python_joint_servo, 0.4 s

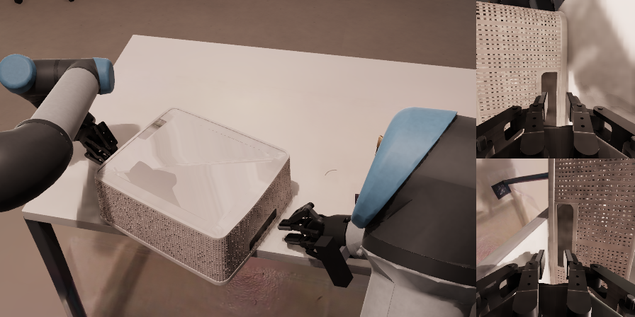R joints -188 -50 120 -185 -35 -154, 595 5 47, 35 77 -53, 17 50 85, 25. L joints -164 -19 31 -55 -135 236, 708 418 42, -30 -82 -49, 16 46 -87, 25. Camera -61 -50 811, 73 18 -66, 24 -97 0
right.servo_j([-3.280, -0.872, 2.101, -3.225, -0.618, -2.689])
right.gripper.move(0.025)
left.servo_j([-2.854, -0.328, 0.536, -0.965, -2.355, 4.119])
left.gripper.move(0.025)

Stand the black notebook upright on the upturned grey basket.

right.servo_j([-3.308, -1.268, 1.953, -2.525, -0.998, -2.934])
right.gripper.move(0.041)
left.servo_j([-2.814, -0.616, 0.815, -1.241, -2.149, 3.958])
